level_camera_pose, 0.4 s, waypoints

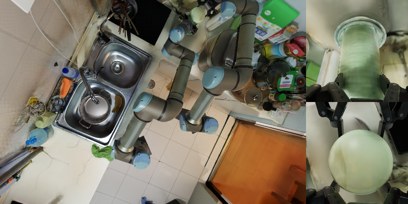R 551 1169 511, -13 99 -12, -69 0 72, 73. L 489 1175 453, 56 64 53, -69 0 73, 68. Camera 1555, 19 98 -7, 98 -19 0
R638792378487599488431500572073 L622794363556564553431500573068

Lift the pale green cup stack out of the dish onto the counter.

R638789377487598487431500572068 L622788363556564553431500572068
